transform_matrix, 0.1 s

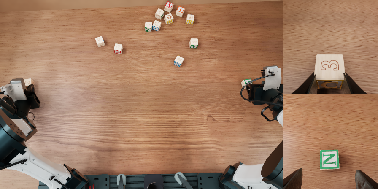R 339 -388 74, 69 9 -72, 11 -99 -2, 60. L 367 478 22, 91 7 -41, 9 -100 3, 29. Camera 27 40 901, 32 -1 -95, -2 -100 0
right matrix: 0.713 0.107 0.693 0.339 0.065 -0.994 0.087 -0.388 0.698 -0.017 -0.716 0.074; gripper: 0.060
left matrix: 0.404 0.087 0.911 0.367 0.059 -0.996 0.069 0.478 0.913 0.026 -0.407 0.022; gripper: 0.029

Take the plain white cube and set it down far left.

left matrix: 0.408 0.087 0.909 0.365 0.062 -0.996 0.067 0.477 0.911 0.029 -0.411 0.017; gripper: 0.018
